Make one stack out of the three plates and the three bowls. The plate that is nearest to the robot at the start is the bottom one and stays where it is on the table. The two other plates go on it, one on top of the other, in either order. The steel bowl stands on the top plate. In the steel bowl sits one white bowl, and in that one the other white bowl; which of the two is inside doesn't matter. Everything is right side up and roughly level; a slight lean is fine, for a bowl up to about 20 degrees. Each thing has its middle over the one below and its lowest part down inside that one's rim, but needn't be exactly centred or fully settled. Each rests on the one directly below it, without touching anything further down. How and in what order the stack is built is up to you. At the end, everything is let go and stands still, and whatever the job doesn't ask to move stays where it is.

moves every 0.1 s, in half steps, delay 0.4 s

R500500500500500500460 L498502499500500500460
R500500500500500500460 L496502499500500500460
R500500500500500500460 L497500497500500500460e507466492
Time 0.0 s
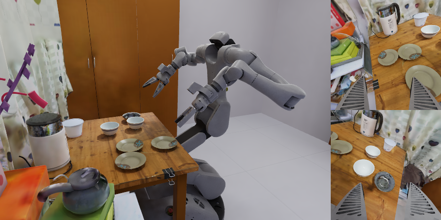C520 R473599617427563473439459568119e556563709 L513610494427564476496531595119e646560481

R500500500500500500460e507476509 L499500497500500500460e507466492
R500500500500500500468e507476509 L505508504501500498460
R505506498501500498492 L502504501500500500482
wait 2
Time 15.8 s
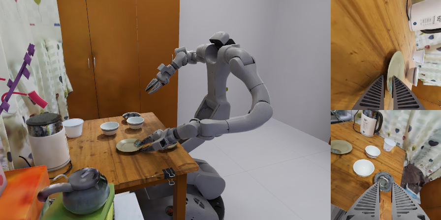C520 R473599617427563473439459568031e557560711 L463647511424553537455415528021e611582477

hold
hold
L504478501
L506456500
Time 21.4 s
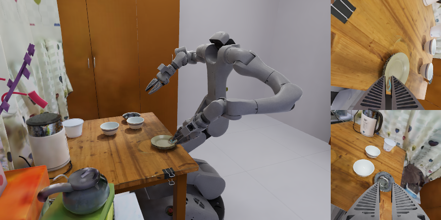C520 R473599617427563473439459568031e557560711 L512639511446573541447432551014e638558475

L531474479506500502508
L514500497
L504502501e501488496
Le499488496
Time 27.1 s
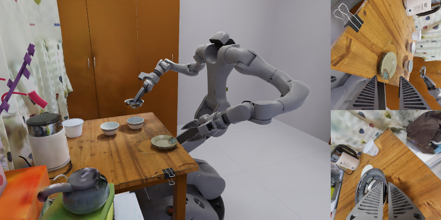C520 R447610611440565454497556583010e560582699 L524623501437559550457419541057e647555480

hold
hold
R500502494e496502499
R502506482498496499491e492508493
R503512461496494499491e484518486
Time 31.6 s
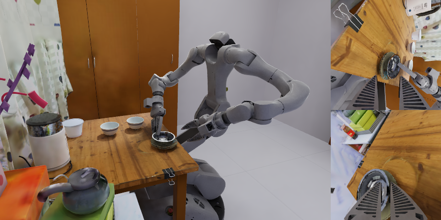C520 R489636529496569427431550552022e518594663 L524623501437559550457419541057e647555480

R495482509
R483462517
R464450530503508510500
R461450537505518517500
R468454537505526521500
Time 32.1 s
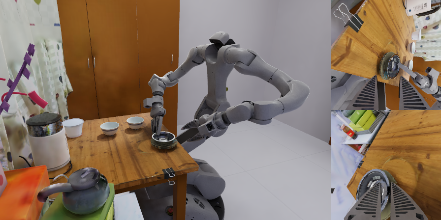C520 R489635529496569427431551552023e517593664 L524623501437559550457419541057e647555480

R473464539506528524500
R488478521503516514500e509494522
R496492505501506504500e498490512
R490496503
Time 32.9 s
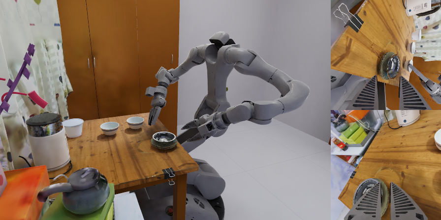C520 R482623538473570434435538566023e519591671 L524623501437559550457419541057e647555480

hold
hold
hold
R492500504e503500503
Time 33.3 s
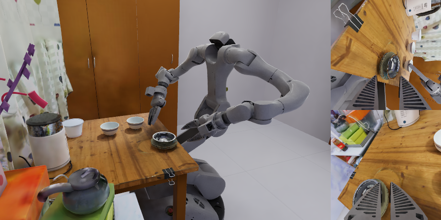C520 R481623538473570434435537566023e518590671 L524623501437559550457419541057e647555480

R476498515497504501500e513504511
R454498533494510504500e529508521
R443506554495514507500e544512531
R435516575497516508500e553510536
R432522595502516507500e560506541
R434532614506516508500e563502544
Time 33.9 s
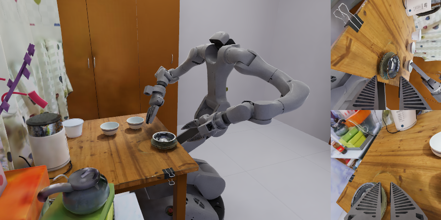C520 R476621540469568433436538568023e520591673 L524623501437559550457419541057e647555480

R437536628509516510500e566496547
R450540633513514507500e562490546
R462538629513512505500e555486543
R474534614513510505500e549484536
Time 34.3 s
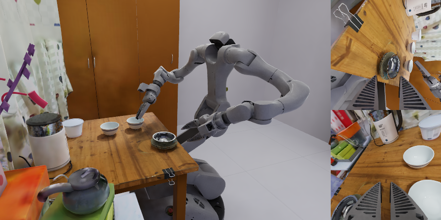C520 R459620556455562436442534574023e530592680 L524623501437559550457419541057e647555480

R487530589512506502500e539486529
R498524554508502501500e524490517
R504516525e512496508
R506510506
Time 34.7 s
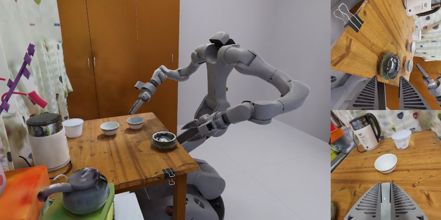C520 R445623581443562446449524582023e540590688 L524623501437559550457419541057e647555480

R503504503
R503504503
R504504501
R503504503
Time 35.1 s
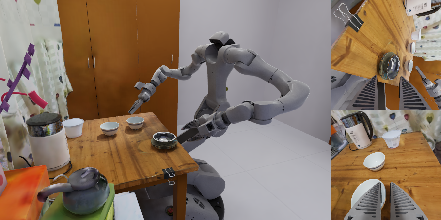C520 R444626590440563451450519585023e545588691 L524623501437559550457419541057e647555480

hold
hold
hold
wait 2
R501510496
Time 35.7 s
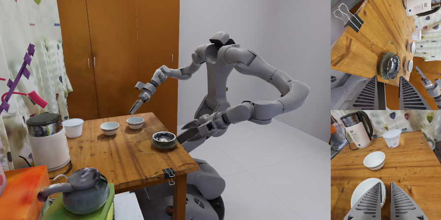C520 R444627590441564450450519584023e545588691 L524623501437559550457419541057e647555480

R502520494
R506526489
R503524491
R504524489
R504524489
R503520491
R503518492
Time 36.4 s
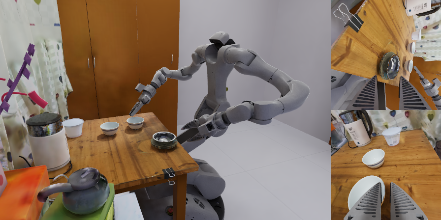C520 R444631590441564451450518584023e546589691 L524623501437559550457419541057e647555480

R502510494498502499477
R501502496498502499477
R499500496498500499496
R501500496
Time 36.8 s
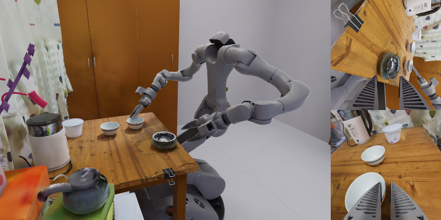C520 R445636589441564451450518584023e548591690 L524623501437559550457419541057e647555480

hold
R501480496
R501460496
R510440478500494500496
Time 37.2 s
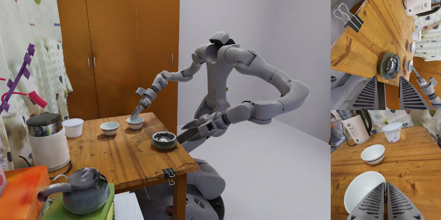C520 R445637588441564451450519585005e548591690 L524623501437559550457419541058e647555480

R525432460500490500496
R531424443501484503496
R536426434501480504496
R538432435499480504496
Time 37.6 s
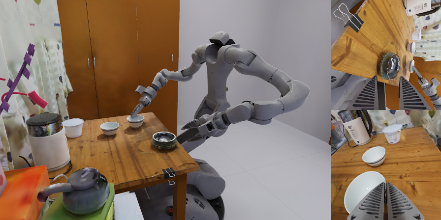C520 R446632588442564450450520584005e546590690 L524623501437559550457419541058e647555480

R537438439499482502496
R519462464501490503496
R500478487
R501494496
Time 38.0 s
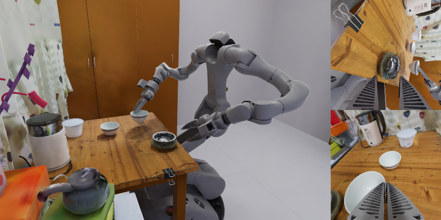C520 R454619577447564444441520578005e538588689 L524623501437559550457419541058e647555480

R503498497
R503498497
R503498497
R503498497
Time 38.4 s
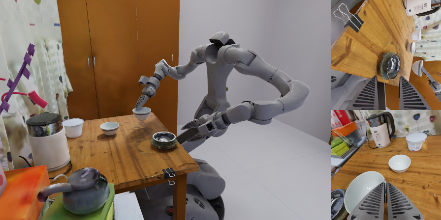C520 R457613571450564442437519575005e532587687 L524623501437559550457419541058e647555480

hold
hold
hold
R504504489498498499496e498504495
R516510461497492497496e490512481
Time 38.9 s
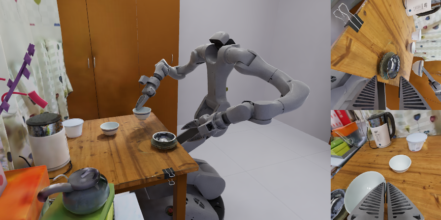C520 R457613571450564442436519575004e531587686 L524623501437559550457419541058e647555480

R531512424495484496496e476522460
R543508392494476498496e463526442
R557502370494468500496e453524428
R569496361496464505496e447518422
R577492368498464506496e445510421
R575488386499466508496e449500429
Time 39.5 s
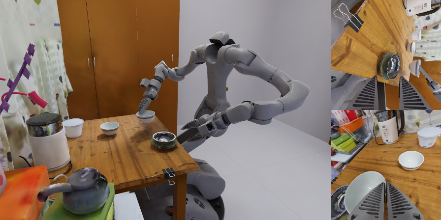C520 R465617560458565436430522568004e529590681 L524623501437559550457419541058e647555480

R557490416501472509496e458496445
R533492450500484506496e472494465
R504492478499494504496e486496485
R494494494
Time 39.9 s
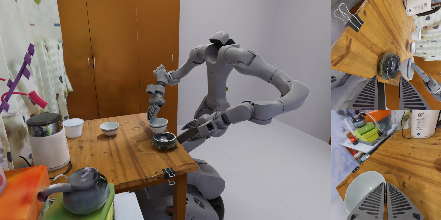C520 R483620535476564427415523548004e520593668 L524623501437559550457419541058e647555480

R492496497
R494498498
R494498498
R494498500
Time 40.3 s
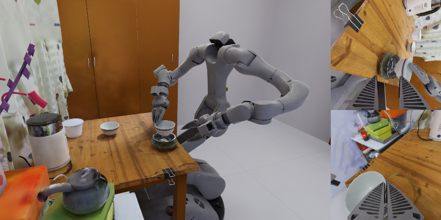C520 R490620527482564425410520538004e515593661 L524623501437559550457419541058e647555480

hold
hold
hold
hold
hold
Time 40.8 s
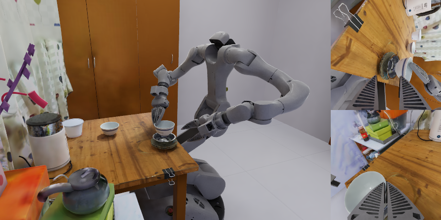C520 R489620526482564425410520538004e515593661 L524623501437559550457419541058e647555480

hold
R500512500
R502524501
R506526500
R509528499
R504530499
R506526500
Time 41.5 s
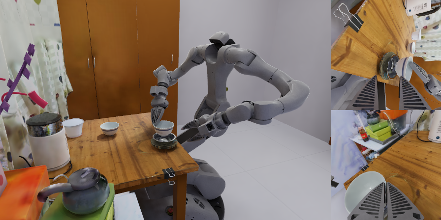C520 R488620526481564425410519538004e515593661 L524623501437559550457419541058e647555480

R506528500
R507530498
R506526500
R504520499
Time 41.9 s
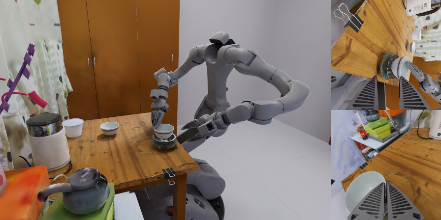C520 R488625527482564425410519538004e517594662 L524623501437559550457419541058e647555480

R504518499
R507512498501502498516
R507506498501502498516
R507504498501500498513
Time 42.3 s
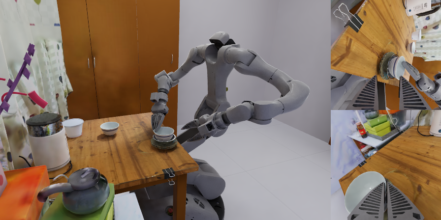C520 R488630527482564425410519538004e519595663 L524623501437559550457419541058e647555480

R509504499
R509504499
R504502499
hold
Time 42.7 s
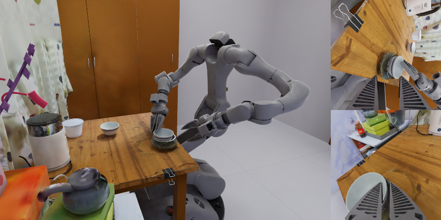C520 R488631527481564426410518539018e520595663 L524623501437559550457419541058e647555480

R497478503
R490454505
R462434516499512502507
R446430525499524502507
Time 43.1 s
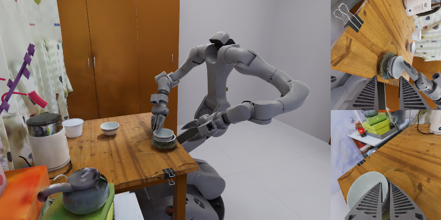C520 R489632527481564426410519539019e520595663 L524623501437559550457419541058e647555480

R441436530499532502500
R436438530499536504500
R464462517497522501500
R491484501498506499500e492492506
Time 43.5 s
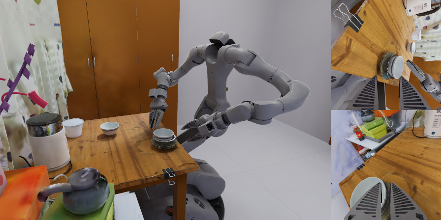C520 R485623529477565427413520545023e517594662 L524623501437559550457419541058e647555480

R498496499e493490508
R496494501
R498496499
hold
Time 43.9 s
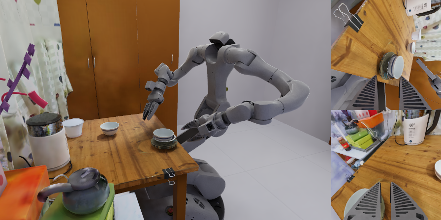C520 R476614533464564432422519560025e516594661 L524623501437559550457419541058e647555480

hold
R469508508500506500500e498496506
R394532534501522496500e492486516
R302558580502542494500e484474528
R240564628501554498500e481466536
R227552664501556503500e481464536
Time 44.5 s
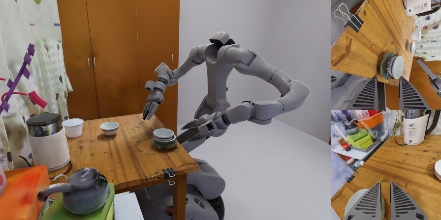C520 R475614533464564433423520560025e515592662 L524623501437559550457419541058e647555480

R261530669502548507500e481466529
R341510624502532507500e487476519
R432500559501514504500e495488509
R482496515
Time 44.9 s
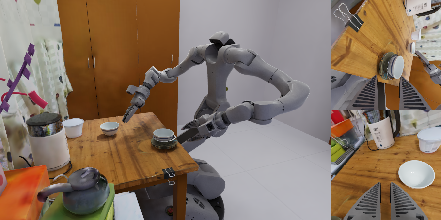C520 R435624549448566445444522580025e512588667 L524623501437559550457419541058e647555480

R494498504
R497498503
R497500503
hold
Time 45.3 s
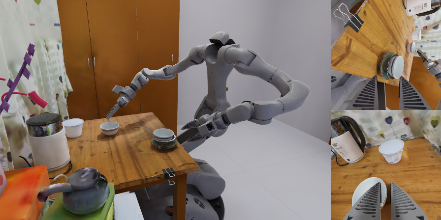C520 R408627568437564457459520589025e510584671 L524623501437559550457419541058e647555480

hold
hold
R501508498
R501520496
R505528493
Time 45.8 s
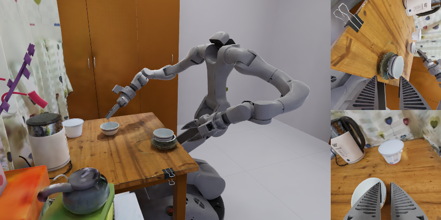C520 R408627569436564457459520589025e511584671 L524623501437559550457419541058e647555480

R507532492
R507532492
R507532492
R507530492
R507526492
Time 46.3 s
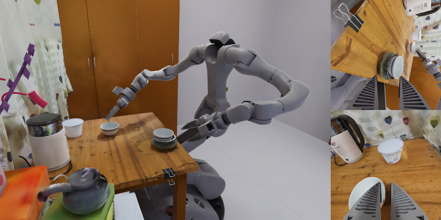C520 R408630568436563457459519589025e511585671 L524623501437559550457419541058e647555480

R506516494501500498475
R506510496501500498475
R503506499501500498494
R503506499
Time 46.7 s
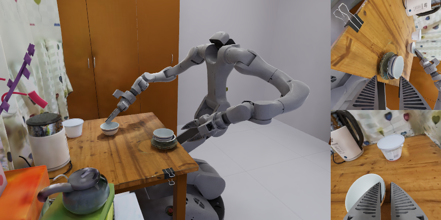C520 R408635567436563457459519589025e512587670 L524623501437559550457419541058e647555480

R504506499
R505506498
R507486498
R507464498
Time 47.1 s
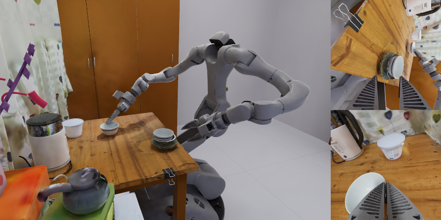C520 R408636567436564457459520589003e513587669 L524623501437559550457419541058e647555480

R522438485500494500498
R538424476499488502498
R559426466499482502498
R567430462501482503498
R570430459501480503498
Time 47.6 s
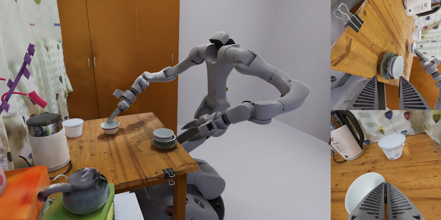C520 R410632566437565457459520589003e512586669 L524623501437559550457419541058e647555480

R570428459499480502498
R564432463499482502498
R561436465499482502498
R533458480499490502498e483476505
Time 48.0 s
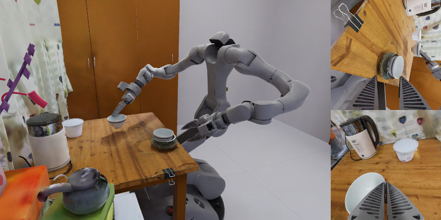C520 R423619559442565450449520584003e510582672 L524623501437559550457419541058e647555480

R506482494e490484505
R496492501
R499494497
R501494498
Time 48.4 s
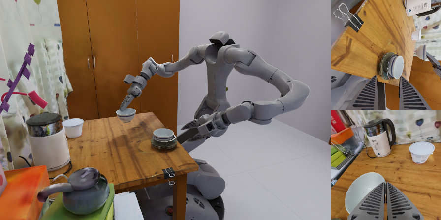C520 R436607553449564443439520577003e507579673 L524623501437559550457419541058e647555480

R501496496
R501496496
hold
hold
hold
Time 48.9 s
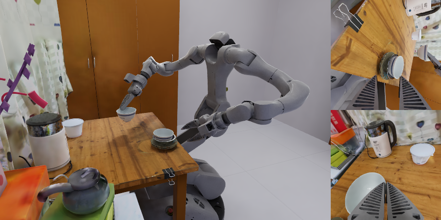C520 R436606553449564443438519576003e506577673 L524623501437559550457419541058e647555480

hold
R526504475500490500498e498502493
R594514421499464502498e495510479
R675524373499438502498e492520463
R727528369502426501498e492522452
R718522400502432501498e491518454
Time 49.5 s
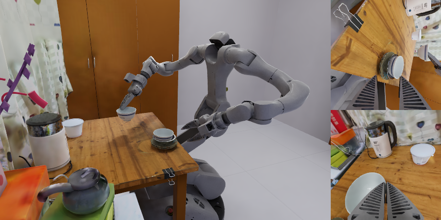C520 R437606551450564442438520576003e506578673 L524623501437559550457419541058e647555480

R649514445501454503498e494512470
R559506483501480503498e498506487
R509502499
R495500502
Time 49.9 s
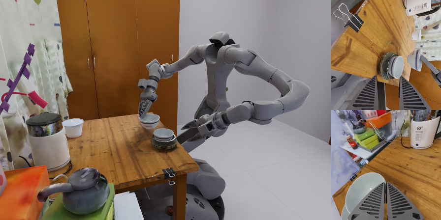C520 R474611530479564426412520543003e505581666 L524623501437559550457419541058e647555480

R492500504
R492500504
R492502504
R493502502
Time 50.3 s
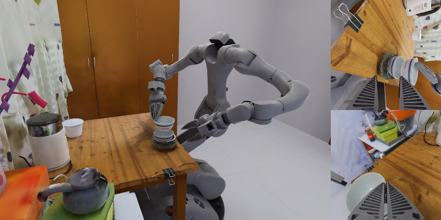C520 R488612526490564424407520529003e504582663 L524623501437559550457419541058e647555480

hold
hold
hold
hold
hold
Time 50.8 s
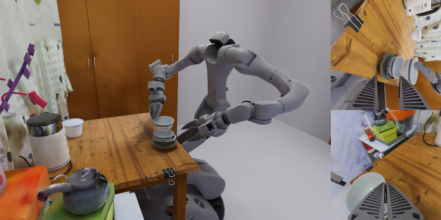C520 R488612526489564424407519530003e504582663 L524623501437559550457419541058e647555480

R500512500
R500524500
R504522501
R506524500
R502530501
R504524501
R504524499
